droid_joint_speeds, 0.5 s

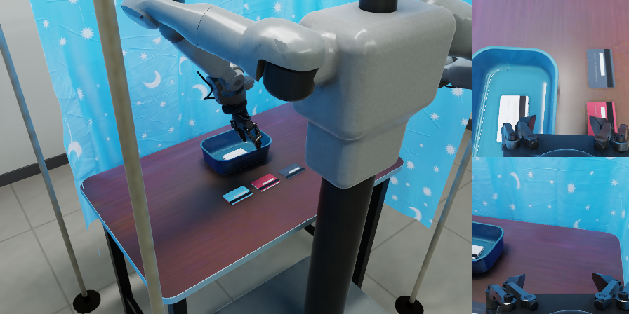R joints 43 -62 -106 138 41 -19 -17, 297 -333 221, 79 22 -58, 27 -96 0, 89. L joints -43 -69 110 -102 -79 25 11, 383 7 111, 0 -35 -94, -100 -5 2, 76. Camera -535 718 865, 67 -47 -57, -58 -82 0

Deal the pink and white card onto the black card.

[0.00, 0.00, 0.00, 0.00, 0.00, 0.00, 0.00, 0.00, 0.41, -0.18, -0.04, 0.78, 0.25, -0.18, 0.34, 0.15]
